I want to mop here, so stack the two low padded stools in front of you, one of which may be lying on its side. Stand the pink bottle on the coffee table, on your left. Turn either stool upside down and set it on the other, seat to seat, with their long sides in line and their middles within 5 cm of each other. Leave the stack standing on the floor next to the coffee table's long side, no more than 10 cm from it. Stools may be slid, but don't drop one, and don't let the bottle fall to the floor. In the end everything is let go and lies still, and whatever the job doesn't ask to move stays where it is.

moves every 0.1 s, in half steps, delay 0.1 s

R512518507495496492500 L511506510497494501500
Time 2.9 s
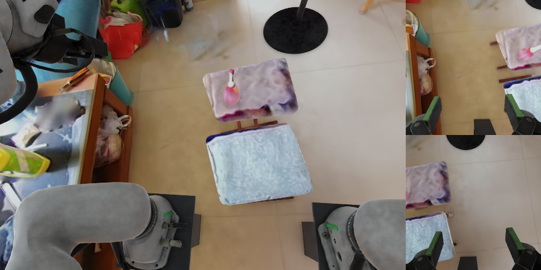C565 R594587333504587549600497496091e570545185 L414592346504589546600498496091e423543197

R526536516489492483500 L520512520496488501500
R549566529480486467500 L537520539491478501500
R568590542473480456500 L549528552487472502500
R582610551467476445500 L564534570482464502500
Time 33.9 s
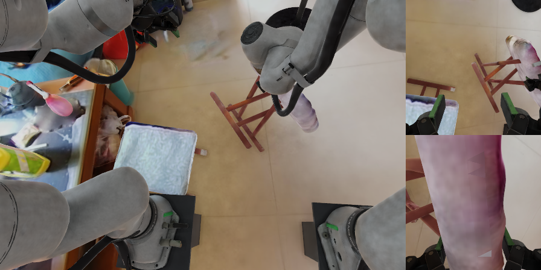C565 R545695382535593510585464538075e566548308 L449626390523594526597475505082e431519265

R515468459498534512490 L583492464496508488500
R509464465499528508490 L566492475497506490500
R511466464497530509490 L568496476497510486500
R512466462497532509490 L575498476495512479500
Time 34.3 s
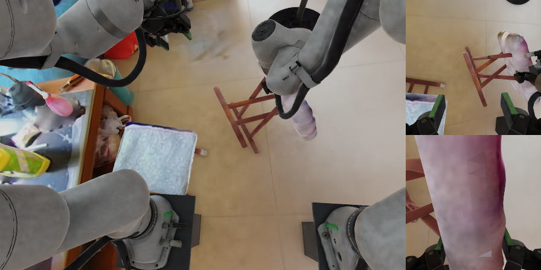C565 R549697377530595505592470527075e570547307 L460626385530593523595469502082e432519262

R512468460498536512490 L582502474492514474500
R516470457497538514490 L587506476491516471500
R516472455497538514490 L592510480491518471500
R516472455495538513490 L592516487492518469500
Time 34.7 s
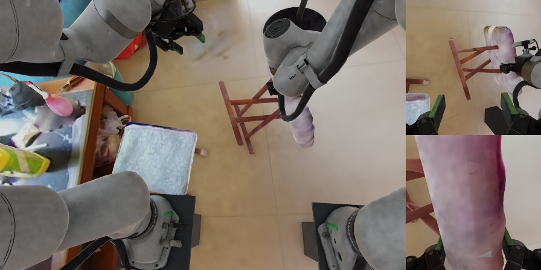C565 R553698372523597499597477512075e573546307 L473626379544588516590456497082e432519263

R514474456495538513490 L594522492490518469500
R511476459496538516490 L595524496490518469500
R507478462496540516490 L597524501488518468500
R499474472498530512490 L572516513492512476500
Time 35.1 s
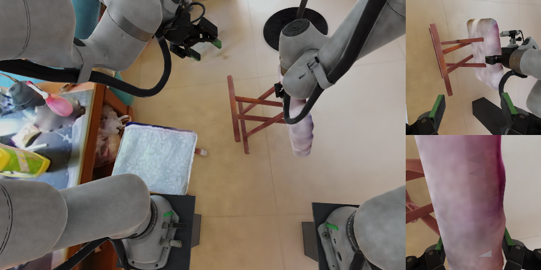C565 R559701366514599494599486495075e578545306 L487631374558581507581442491082e431519268

R498476476497528509490 L573518516492512476500
R493480478496530511490 L581520517491514473500
R493484478497534514490 L594524511490516469500
R489482483498528512490 L576520515492512476500
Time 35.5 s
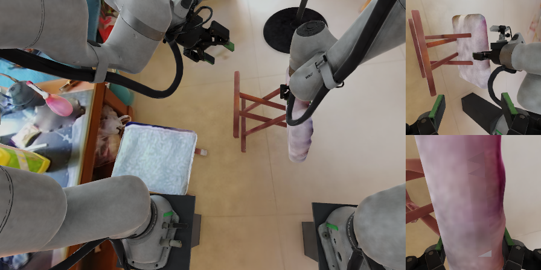C565 R561702364509599492598490485075e582545306 L496633372567575500574434489082e430520275

R491496484499520515490 L577524515492512476500
R488510485500514517490 L584526514491514473500
R488524485501510522490 L598528512489516471500
R485518488500508517490 L577524515492512476500
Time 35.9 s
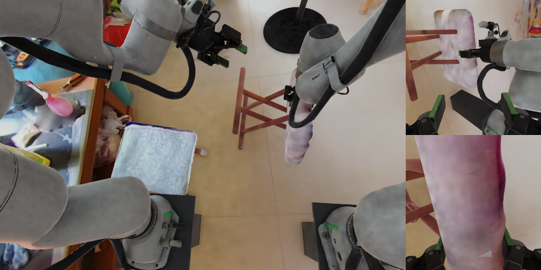C565 R563705361502600493597497478075e586546306 L507636370575566492565425487082e429523284

R483526494499506519490 L579528516492512476500
R478530501501504520490 L584528514491512473500
R475538506503502522490 L596532511489514471500
R473526509502502518490 L576526515491510478500
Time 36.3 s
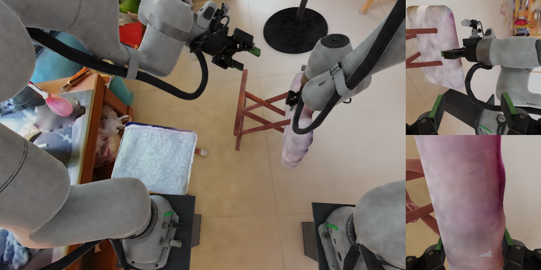C565 R564713358493600494597505477075e591552309 L519640368582556484554417486082e428528295

R475540510503502520490 L577530515492510476500
R476548515504504523490 L577528517492510476500
R476540519503504520490 L564524517493508478500
R479538518501504520490 L546520519495506485500
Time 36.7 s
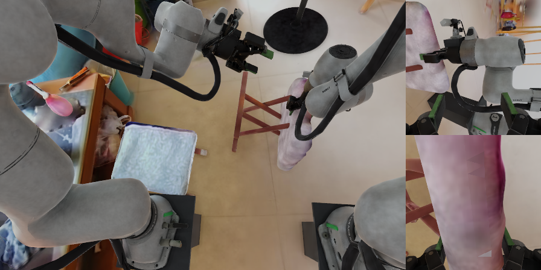C565 R564720357486599496597513477075e596557312 L527642367585547478545412486082e428533303

R481532517502504518490 L527516520496502492500
R480526514502504518490 L515510523
R481522512503504516490 L510506519
R479512511502502513490 L509506516
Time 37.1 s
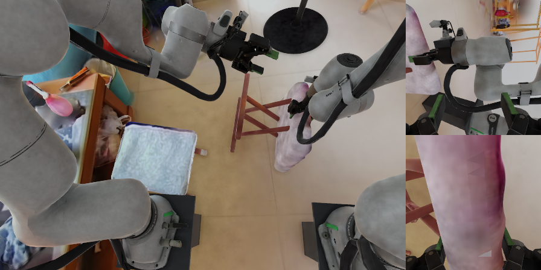C565 R565726356480598497595519477075e602564313 L530643368586545477543411486082e428535307

R479508511502502511490 L510508514
R479506510502502511490 L508508513
R479504510502502511490 L508508513
R478506507502502511490 L508508513
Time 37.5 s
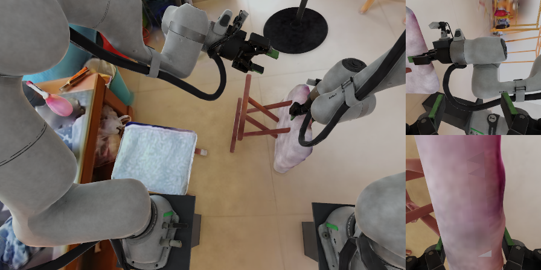C565 R566728356477597497595522477075e606567313 L530643368586545477543411486082e428535307

R479510505502502511490 L508508513
R478514503502502511490 L508508513
R476518502500502511490 L508508513
R474516501500502511490 L505508510
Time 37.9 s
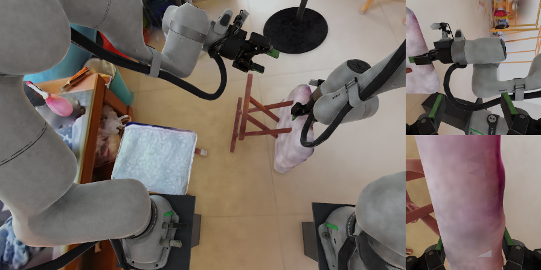C565 R568728356475597499594524477075e608568313 L531643369587544477542410486082e428536308

R471516502499502508490 L502508507
R470516502499502508490 L498506506
R469516504499502508490 L497506503
R469516504499502508490 L497506503
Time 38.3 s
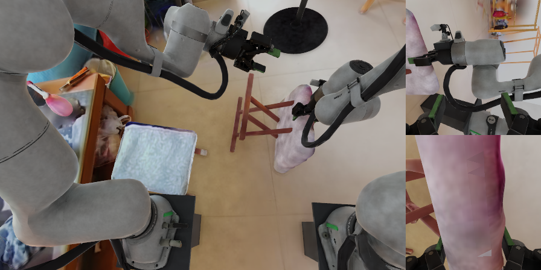C565 R568728355474597499594525477075e609568312 L531644370587543477541410487082e428537308

R469516504499502508490 L497506503
R469516504499502508490 L497504503
R469514504497502508490 L497504503
R467514503498502506490 L495504502
R470514502498502506490 L495506502
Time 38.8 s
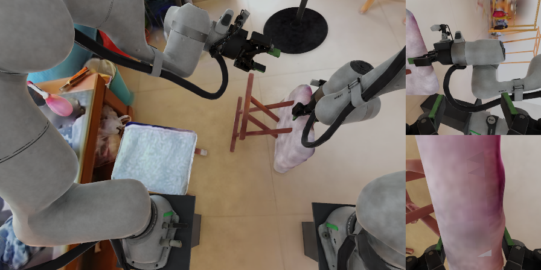C565 R568729356473596499594526477075e610569312 L531644370587543477541410487082e428537309

R500500500500500500490 L500500500500500500500
hold
hold
hold
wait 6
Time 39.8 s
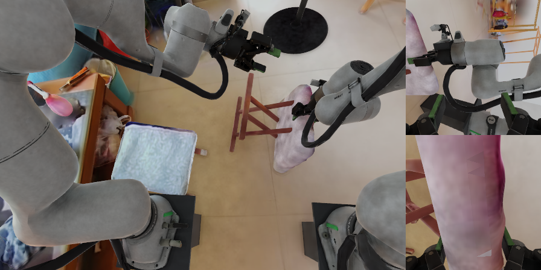C565 R568729356473596499594526477075e610569312 L531644370587543477541410487082e428537309

hold
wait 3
R514504497502500507490
R530510494503500516490
R546514489504500523490
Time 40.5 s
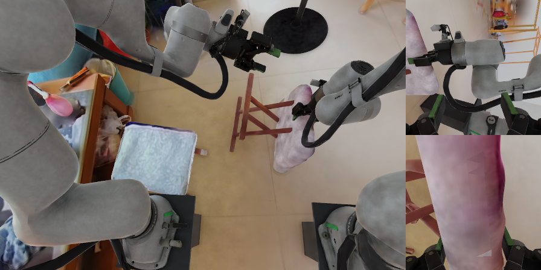C565 R569729356472596500594528478075e615571310 L531644370587543477541410487082e428537309

R558520487506500530490
R561522484505500532490
R560524481505498534490
R557526483503496533490
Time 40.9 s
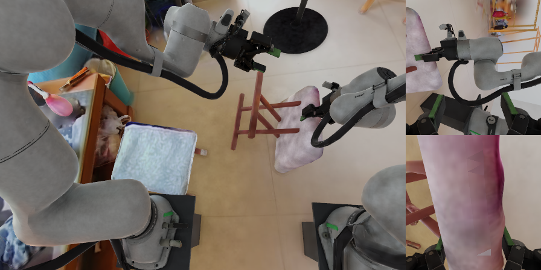C565 R578731354458591505588542478075e632579299 L531644370587543477541410487082e428537309

R555526484503496533490
R553528483504496531490 L510520495
R550530484503496533490 L522540491
R548530485504496531490 L537566486499498502500
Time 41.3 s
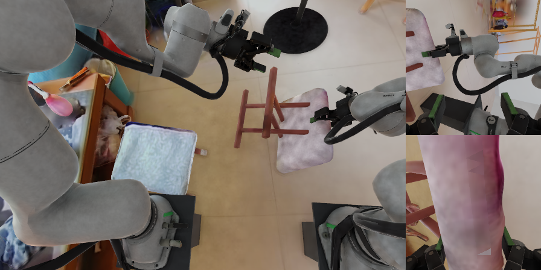C565 R586734352444583508580556480075e646591283 L532644369587543476541410487082e429538310

R545532487504496531490 L545586487
R535526487501496526490 L541580492
R532526488502496524490 L544582495499496502500
R532528488501496526490 L545584499
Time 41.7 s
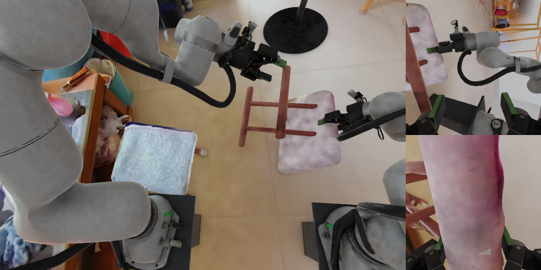C565 R593738351434575511572567482075e652602270 L538655365587543476541410488082e431543314

R528524489501496522490 L540574502
R530528488502496524490e501554475 L542580501500494500500
R531530486501496526490e498554482 L547584500500494500500
R526528486500494523490 L542574502
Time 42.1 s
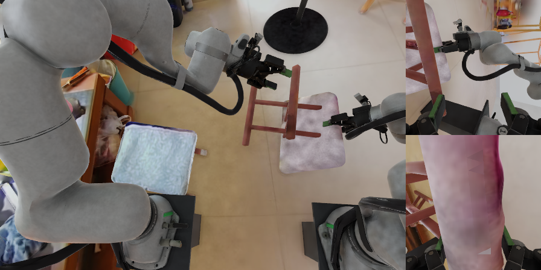C565 R597742350427567513565574484075e653610265 L543665363587543477541410489082e434549319

R526528488500494523490 L542574501
R522526487501494522490 L540568502
R520524486501496522490e491536507 L535564502501496503500
R517522487499496519490e490528516 L533556503
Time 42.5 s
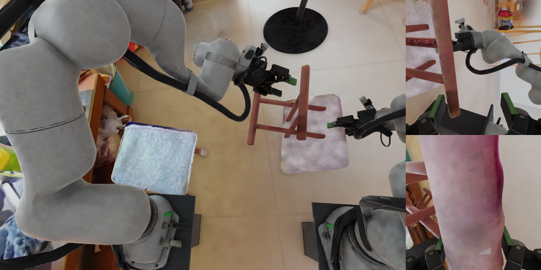C565 R601745349421560514558580486075e653615264 L548674361588543477541410489082e437556324

R509516486499496515490 L523542506
R507512488498494512490 L519534507
R505510487496492511490e491504531 L516532508
R505510487498492512490e490502535 L514530507501496503500
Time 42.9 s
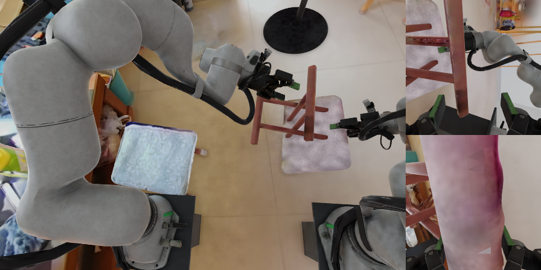C565 R604747349418555516554583486075e652618264 L551678361588543478541410489082e439560326

R505510487496492511490 L515530505
R505508487497492509490 L516530504
R504508484497492509490 L516530504
R504510484498492512490e490502535 L516530504
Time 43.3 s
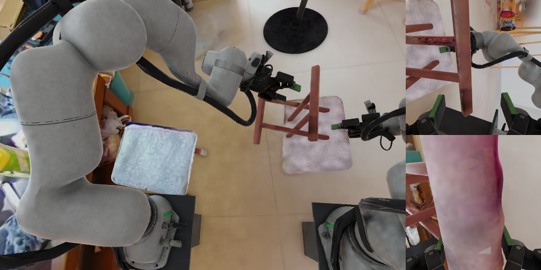C565 R605749349416553516551585487075e651619267 L553681361588543478541410490082e440563327

R502508484497492509490e488496538 L511526506
R500504483497492508490 L508520507
R495500483496490505490 L505516508
R494498483494490504490 L504512508
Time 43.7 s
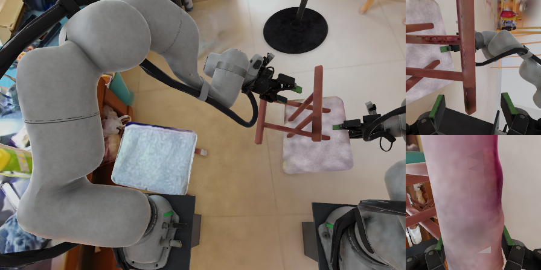C565 R606750349415550517549587488075e650620269 L554683360588543478541409490082e441564328

R494498483495490502490 L504512506
R494498483495492502490 L505510504
R494498481495492502490 L504508501
R494498481495492502490 L503506503
